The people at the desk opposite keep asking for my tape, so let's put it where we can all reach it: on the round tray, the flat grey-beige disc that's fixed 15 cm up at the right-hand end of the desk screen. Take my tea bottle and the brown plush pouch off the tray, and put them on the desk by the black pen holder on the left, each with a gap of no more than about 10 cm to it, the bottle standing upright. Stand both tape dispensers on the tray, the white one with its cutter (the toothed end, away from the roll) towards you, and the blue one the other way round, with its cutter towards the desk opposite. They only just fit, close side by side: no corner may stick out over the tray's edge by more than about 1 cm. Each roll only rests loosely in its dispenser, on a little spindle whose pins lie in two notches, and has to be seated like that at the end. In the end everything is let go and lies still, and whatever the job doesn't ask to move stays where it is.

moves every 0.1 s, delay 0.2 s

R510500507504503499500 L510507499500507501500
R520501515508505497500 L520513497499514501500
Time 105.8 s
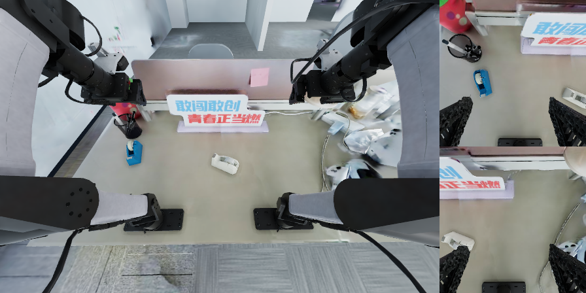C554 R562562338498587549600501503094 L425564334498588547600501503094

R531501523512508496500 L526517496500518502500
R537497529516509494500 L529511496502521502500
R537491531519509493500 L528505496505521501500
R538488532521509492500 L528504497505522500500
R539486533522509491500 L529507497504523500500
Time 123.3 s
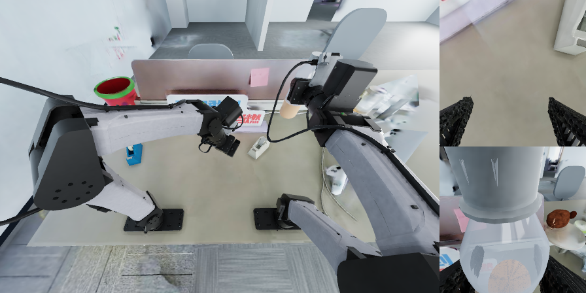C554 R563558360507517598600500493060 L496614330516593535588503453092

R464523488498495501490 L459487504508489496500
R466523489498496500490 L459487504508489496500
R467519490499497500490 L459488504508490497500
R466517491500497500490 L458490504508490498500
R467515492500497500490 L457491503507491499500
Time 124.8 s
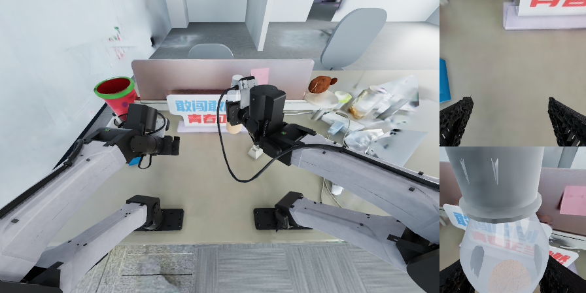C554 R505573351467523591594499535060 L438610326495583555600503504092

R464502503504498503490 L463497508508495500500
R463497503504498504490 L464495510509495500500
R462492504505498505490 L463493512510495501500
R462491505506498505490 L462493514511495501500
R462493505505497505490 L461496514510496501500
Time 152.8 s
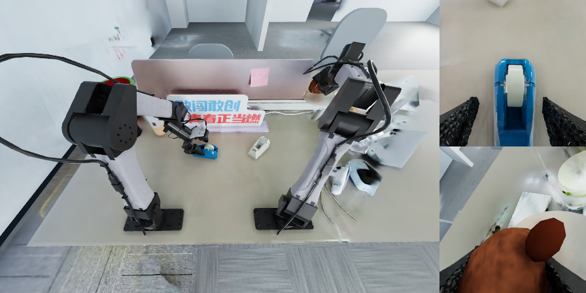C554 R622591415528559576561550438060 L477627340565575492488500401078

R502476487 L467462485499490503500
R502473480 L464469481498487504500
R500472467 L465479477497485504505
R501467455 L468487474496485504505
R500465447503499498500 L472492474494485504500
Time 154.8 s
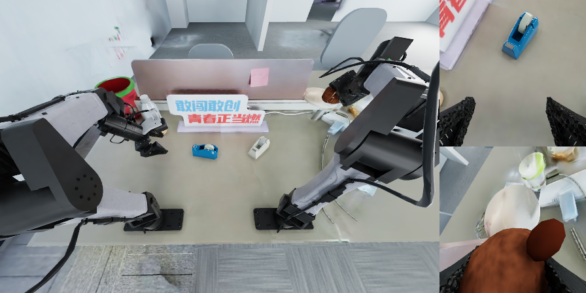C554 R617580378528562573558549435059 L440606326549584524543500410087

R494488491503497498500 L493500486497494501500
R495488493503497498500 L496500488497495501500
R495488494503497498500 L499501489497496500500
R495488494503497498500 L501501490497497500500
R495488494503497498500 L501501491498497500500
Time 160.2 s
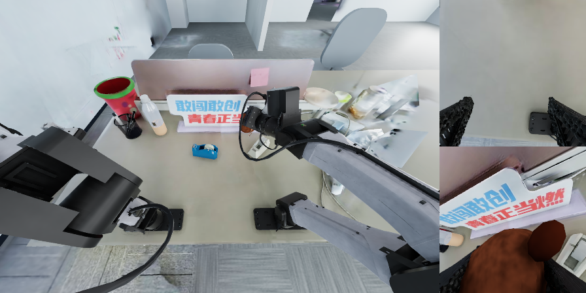C554 R521588347471553580588548501057 L392595294496594535599498516092

R466511496501500501500 L463493491498480503500
R466510496501499501500 L464493492498482504500
R465509496502499501500 L466494493498484504500
R465507496502499502500 L467494494499486505500
R464505496503499502500 L469494496499488505500
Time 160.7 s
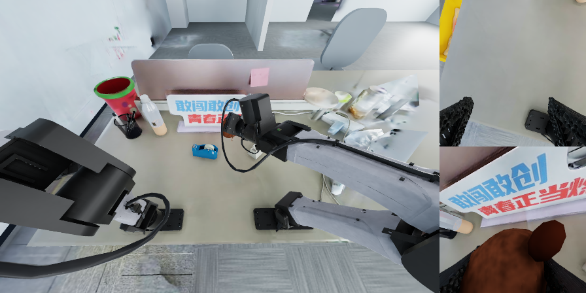C554 R505593344464554576588547509057 L386594290492595531593496536092

R463503497503499502500 L470494497499490505500
R461501498503498503500 L471494499500492506500
R460497499503498504500 L473495500500494506500
R458492500504498505500 L476495501500495506500
R456490500505498505500 L477495502500497506500
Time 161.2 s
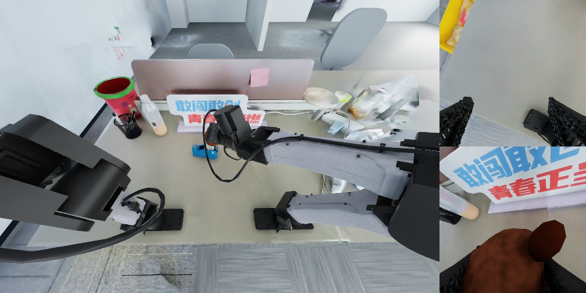C554 R487601340457557570588545518057 L382594287489595528588496548092

R456491500505498505500 L478495502500498507500
R456493500504498505500 L478495503500498507500
R457494500503498505500 L478496503500498506500
R456494500503497505500 L481496503501499506500
R455494499503497504500 L487498502501499504500
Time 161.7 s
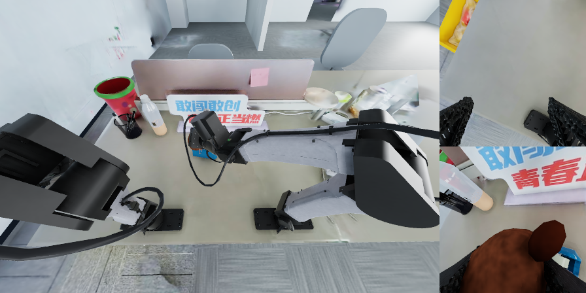C554 R469604337449556566585545527057 L380593287487595527587498550092

R454496498503497504500 L493498501
R453497499503497504500 L497499500
R454499500503498504500
R455499502502498504500
R455500503502498503500
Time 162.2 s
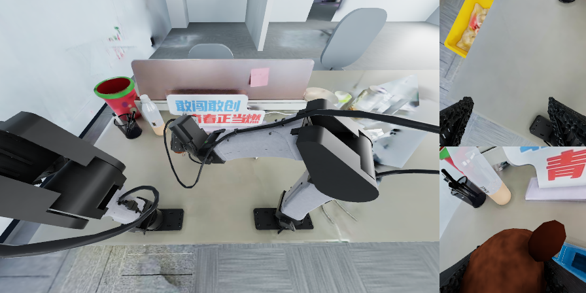C554 R451607336443555561582546535057 L376592288483595528586501550092

R454500503502499503505
R453502503502499503500
R454505503501499503500
R455506505501499502500
R456506506
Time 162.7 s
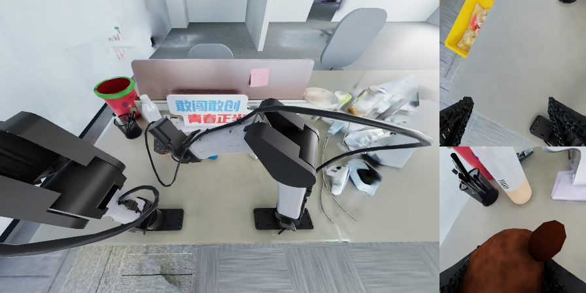C554 R435610337439554559579547539056 L376592287483595528586501550092

R456507506
R457511505
R460515505499501499500
R462519506499501497500
R464520506499501497500
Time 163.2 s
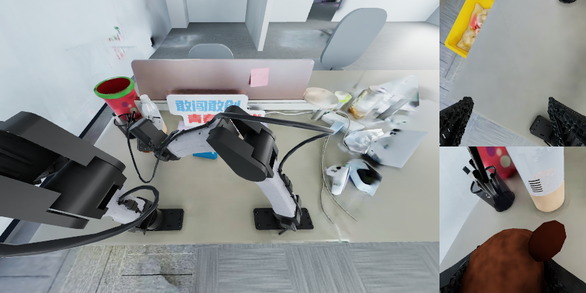C554 R415613340435550558576549542056 L376592287483595528586501550092

R466520504499501496500
R476517500498501496500
R482519498498502495500
R486520499498502495500
R487520500499502496500
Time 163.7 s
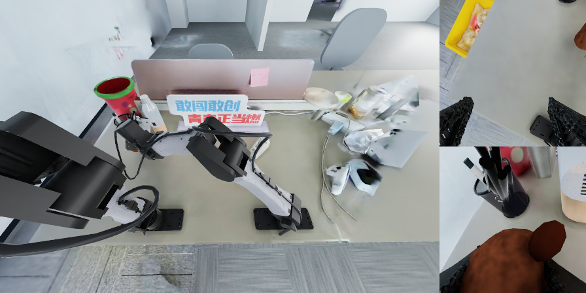C554 R401617344434549557575550543056 L376592287483595528586501550092

R491521498499502496500
R495520497499502496500
R496517497499502496500
R496515497499502497500
R496514497499502497500
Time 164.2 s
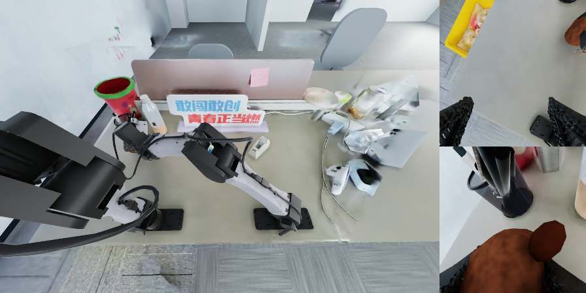C554 R396622346435550557575549543056 L376592287483595528586501550092

R497515497499502497500
R498516498499502497500
R499515497499502497500
R500513497499502497500
R500509497499502498500
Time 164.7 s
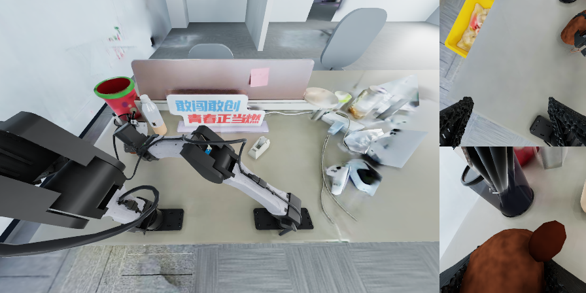C554 R395625346435550557576549543056 L376592287483595528586501550092

R500507497
R500506497
R500506497
R501506497
R501506497
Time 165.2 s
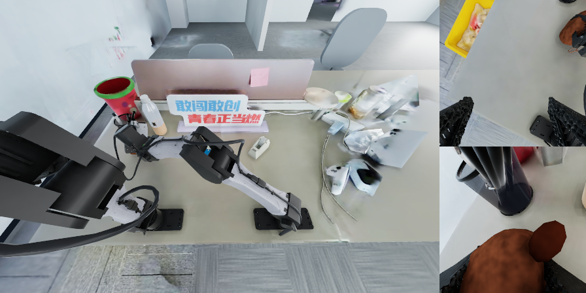C554 R394626346435551557576549543056 L376592287483595528586501550092

R502505498
R502505500
R502504500
R502504500
R501504500
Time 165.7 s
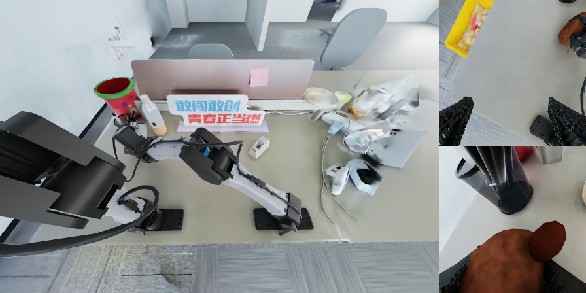C554 R394627345436551557577549542056 L376592287483595528586501550092

R501503500
R501503500
R501503500
R501503500
R501502500
R501502500
R501502500
R501502500
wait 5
R501501500500500499534
R501499500500500499534
R500498500500500500518
R498494501
R505486495
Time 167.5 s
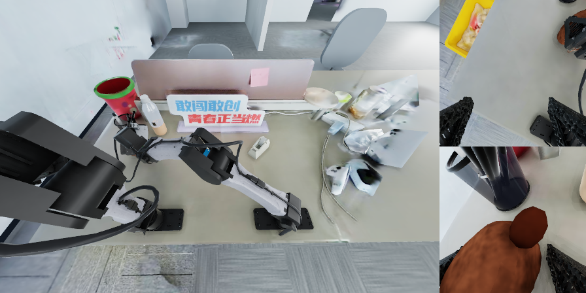C554 R395629345438554557578547541088 L376592287483595528586501550092

R511479488
R518472481
R522461476501500503500
R525454477502501504500
R527447481503503505500
